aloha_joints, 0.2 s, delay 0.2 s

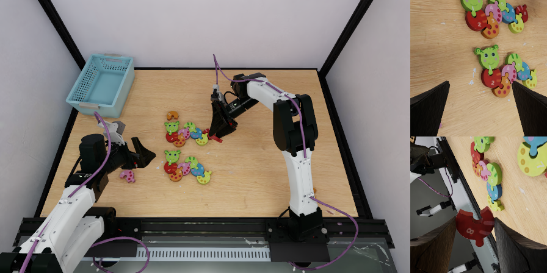R joints 20 135 107 -70 -61 -9, 322 -37 109, -35 80 -49, 20 -44 -87, 49. L joints -1 47 16 -3 28 -17, 240 211 105, 72 -48 -50, -22 -85 49, 84. Camera -119 -3 849, 50 0 -86, 0 -100 0
[-0.024, 0.824, 0.276, -0.054, 0.488, -0.302, 0.94, 0.345, 2.351, 1.862, -1.223, -1.060, -0.162, 0.55]

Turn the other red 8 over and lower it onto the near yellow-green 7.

[0.098, 0.747, 0.313, -0.403, 0.477, 0.188, 0.95, 0.380, 2.220, 1.733, -1.165, -1.003, -0.501, 0.41]
